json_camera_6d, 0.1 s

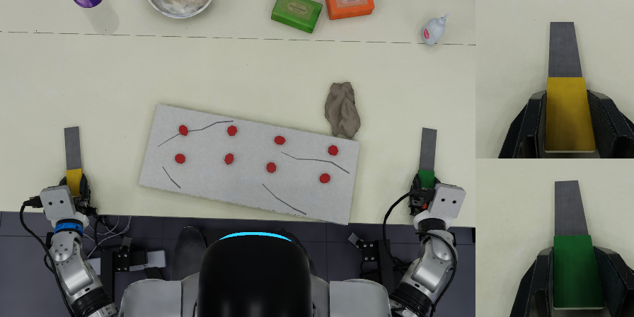R 379 44 923, 15 -78 61, 99 17 -2, 31. L -329 43 923, -13 -79 60, 99 -14 3, 31. Camera 921, 0 -20 -98
{"right": {"position": [0.379, 0.044, 0.923], "rotation": [0.085, -0.605, -0.792, 0.985, 0.170, -0.025], "gripper": 0.031}, "left": {"position": [-0.329, 0.043, 0.923], "rotation": [-0.058, -0.599, -0.798, 0.990, -0.138, 0.031], "gripper": 0.031}}

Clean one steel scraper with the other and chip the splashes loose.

{"right": {"position": [0.373, 0.040, 0.914], "rotation": [0.046, -0.623, -0.781, 0.995, 0.098, -0.019], "gripper": 0.000}, "left": {"position": [-0.324, 0.040, 0.914], "rotation": [-0.040, -0.605, -0.795, 0.996, -0.084, 0.014], "gripper": 0.000}}
